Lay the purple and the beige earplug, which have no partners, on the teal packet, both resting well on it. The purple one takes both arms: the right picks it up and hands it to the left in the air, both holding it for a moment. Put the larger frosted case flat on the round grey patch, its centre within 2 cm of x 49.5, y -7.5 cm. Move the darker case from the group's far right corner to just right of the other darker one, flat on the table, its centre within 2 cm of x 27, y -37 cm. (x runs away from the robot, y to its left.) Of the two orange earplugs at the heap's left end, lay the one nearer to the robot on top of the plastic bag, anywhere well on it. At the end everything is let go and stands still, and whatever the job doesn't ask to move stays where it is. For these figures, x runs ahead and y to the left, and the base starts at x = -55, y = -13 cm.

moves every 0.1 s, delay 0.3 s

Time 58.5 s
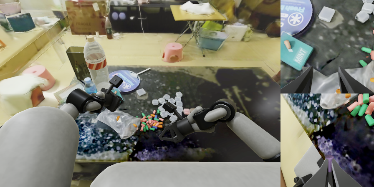C546 R520630316425567498554562558004e605588256 L477627359544567560576506436037e423583254

R490490510492504517500 L513502462509514490500e488485472
R488488510493505518500 L512500463510514491500
R489489509492505518500 L512500464510513491500
R489489508492504519500 L513502463509513490500
R490491507493504516500 L511500464510513491500
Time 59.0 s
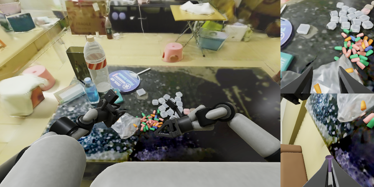C546 R516626318410543494536582545004e605588256 L483624344568544559562510422037e418579237

R491491507494504514500 L507502466510512492500
R493492506496503511500 L509500466511513491500e502501491
R496495505497502508500 L509500467511513491500e502502497
R498496503498501504500 L516500470511513492500
R499498503 L519499476510511493500
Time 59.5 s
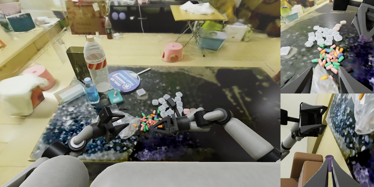C546 R512622321402519496517593534004e601591256 L489621327585518549546518413037e419580227

R499498502 L513498487507507495500
R500499502 L512498499504503498500e502506508
L514500504e502505510
L516500504502501500500
L512500504
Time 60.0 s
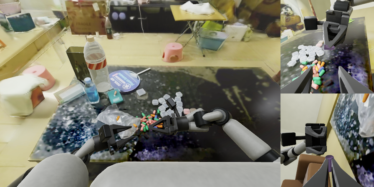C546 R511622321401516496514594532004e600592256 L496621317593503536534524409037e422583226

L511500504
L507501503
L506501503
L507501503e500502506
L508501503e501503506
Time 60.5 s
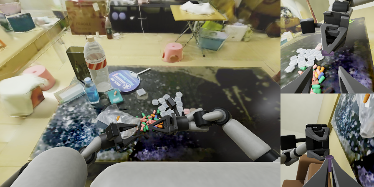C546 R511621321401515496513594532004e600592256 L502621318594502535533526409037e424586229

L507501503
L504501502
L502501501
hold
hold
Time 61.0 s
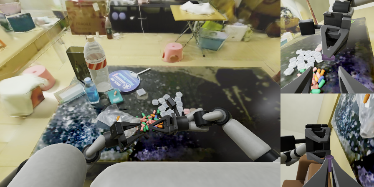C546 R511621321401515496513594532004e600592256 L505621319594502535533526409037e425587230

L501502500
hold
L504502501500501500500
L508502501
L511502502
L511503502
L507502502
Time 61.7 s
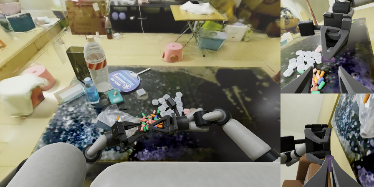C546 R511621322401515496513594532004e600592256 L506620320594502535533526409037e425588230

L505502502
L506503501
L506503501
L505502502
L505502502
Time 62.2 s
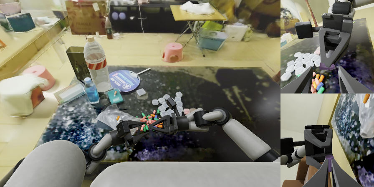C546 R511621322401515496513594532004e600592256 L510621320594502534533526409037e428590231

L505503502
L505503501
L503503501
L501502500
L500502500500501500483
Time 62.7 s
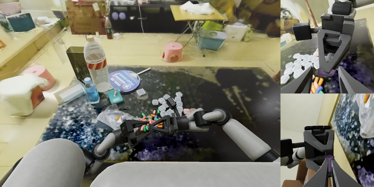C546 R511621322401515496513594532004e600592256 L513621322594502534533526409037e429592231

L500503499500501500483
L500502500500500500491
L499502500
hold
hold
